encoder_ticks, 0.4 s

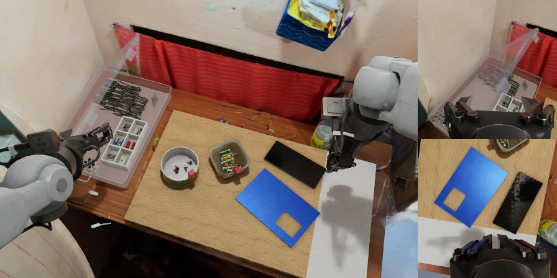R joints -79 -75 17 110 87 -13 -49, 383 -338 163, -1 0 -100, 92 -39 0, 13. L joints -82 -58 129 -110 -148 -6 -21, 619 180 207, 78 -16 -60, -11 -99 11, 89. Camera 123 27 896, 49 -14 -86, -27 -96 0
1144,1197,2240,3297,3042,1904,1491,13,1116,1391,3518,791,361,1983,1810,89

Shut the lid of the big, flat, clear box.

1144,1197,2240,3297,3042,1904,1491,13,1125,1383,3512,759,356,1959,1796,89
